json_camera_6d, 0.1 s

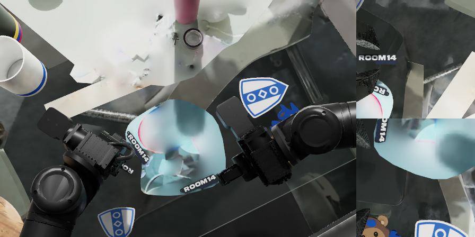R 153 102 946, -1 15 99, 85 -52 9, 95. L -146 94 944, -1 16 99, 55 -83 14, 36. Camera 981, 0 -16 -99
{"right": {"position": [0.153, 0.102, 0.946], "rotation": [-0.523, -0.843, 0.124, 0.852, -0.516, 0.085], "gripper": 0.095}, "left": {"position": [-0.146, 0.094, 0.944], "rotation": [-0.837, -0.541, 0.080, 0.547, -0.826, 0.137], "gripper": 0.036}}

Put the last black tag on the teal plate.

{"right": {"position": [0.167, 0.101, 0.949], "rotation": [-0.383, -0.912, 0.144, 0.924, -0.379, 0.057], "gripper": 0.095}, "left": {"position": [-0.147, 0.094, 0.944], "rotation": [-0.836, -0.543, 0.080, 0.549, -0.825, 0.137], "gripper": 0.036}}
